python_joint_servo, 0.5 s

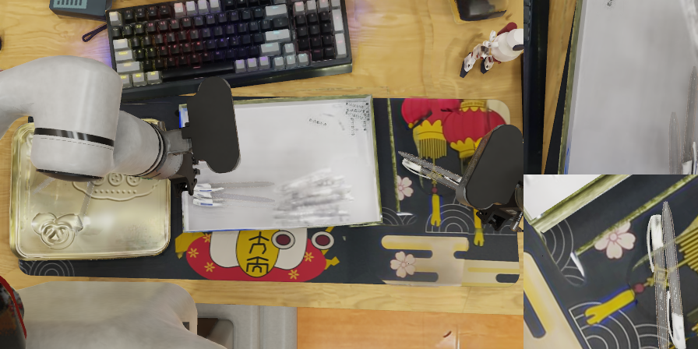R joints -6 66 -94 -79 -108 -79 104, 176 -516 19, 0 0 -100, 88 -48 0, 18. L joints -94 -109 144 79 -79 -76 -15, 224 -72 61, 2 -8 -100, -99 -14 -1, 8. Camera 149 -202 714, 10 4 -99, 0 -100 -4
right.servo_j([-0.105, 1.147, -1.637, -1.371, -1.889, -1.374, 1.811])
right.gripper.move(0.018)
left.servo_j([-1.634, -1.899, 2.514, 1.385, -1.378, -1.325, -0.264])
left.gripper.move(0.008)

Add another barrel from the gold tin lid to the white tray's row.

right.servo_j([-0.103, 1.171, -1.654, -1.360, -1.911, -1.352, 1.806])
right.gripper.move(0.017)
left.servo_j([-1.754, -2.108, 2.481, 0.981, -1.410, -1.256, 0.011])
left.gripper.move(0.000)
